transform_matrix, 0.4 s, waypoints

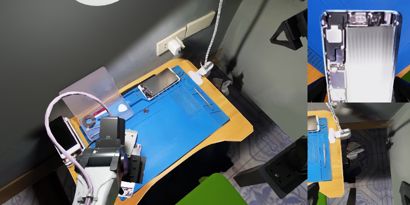R 280 -360 305, 48 -2 -88, 0 -100 2, 90. L 257 149 69, 9 -11 -99, -66 -76 2, 75. Camera 130 129 707, 36 -23 -90, -53 -85 0
right matrix: 0.878 -0.002 0.478 0.280 0.007 -1.000 -0.017 -0.360 0.478 0.018 -0.878 0.305; gripper: 0.090
left matrix: 0.751 -0.655 0.085 0.257 -0.647 -0.755 -0.105 0.149 0.133 0.024 -0.991 0.069; gripper: 0.075

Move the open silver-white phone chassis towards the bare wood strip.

left matrix: 0.933 -0.321 0.166 0.254 -0.314 -0.947 -0.064 0.203 0.178 0.008 -0.984 0.073; gripper: 0.064
